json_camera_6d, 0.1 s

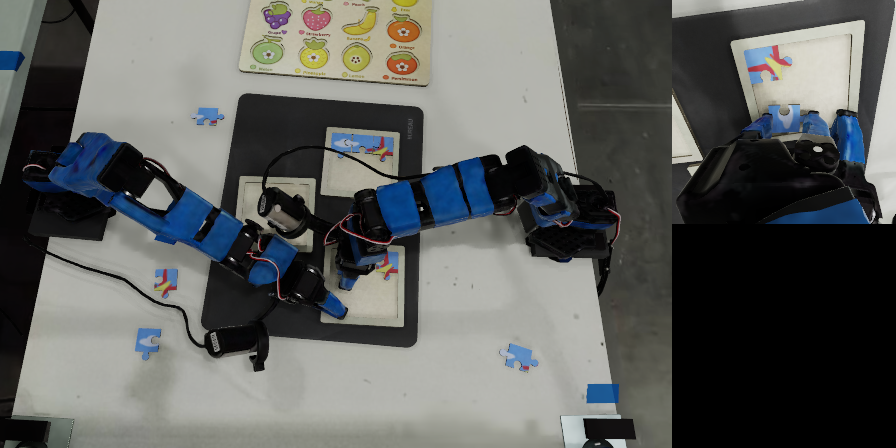R 19 51 673, -10 35 93, -19 91 -36, 36. L 7 112 654, 77 54 35, -46 8 88, 2. Camera 681, 2 -33 -94
{"right": {"position": [0.019, 0.051, 0.673], "rotation": [0.975, 0.219, 0.027, -0.195, 0.913, -0.359], "gripper": 0.036}, "left": {"position": [0.007, 0.112, 0.654], "rotation": [-0.449, 0.839, -0.307, -0.461, 0.077, 0.884], "gripper": 0.002}}

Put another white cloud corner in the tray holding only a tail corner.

{"right": {"position": [0.015, 0.047, 0.675], "rotation": [0.975, 0.220, 0.021, -0.198, 0.913, -0.357], "gripper": 0.030}, "left": {"position": [0.005, 0.112, 0.662], "rotation": [-0.450, 0.839, -0.305, -0.461, 0.074, 0.884], "gripper": 0.001}}
